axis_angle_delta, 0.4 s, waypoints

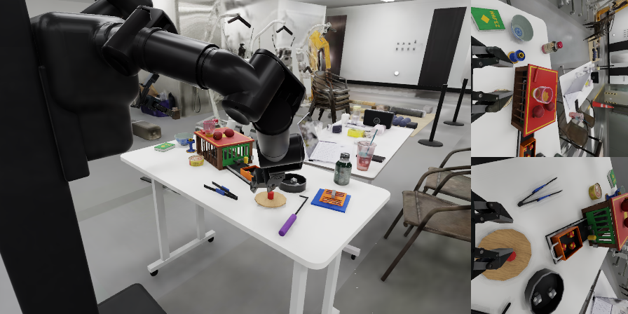R 390 -287 66, 39 54 -75, 80 -60 -1, 45. L 396 286 251, 81 -16 -57, -19 -98 0, 42. Camera -326 -869 542, 66 66 -36, 70 -71 0

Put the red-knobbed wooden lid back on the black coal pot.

right position: 1.3 -3.5 0.4; rotation: -0.25 0.08 -0.96 9.1; gripper: 4.6
left position: 0.0 0.0 0.0; rotation: -0.61 0.69 -0.40 0.1; gripper: 4.2
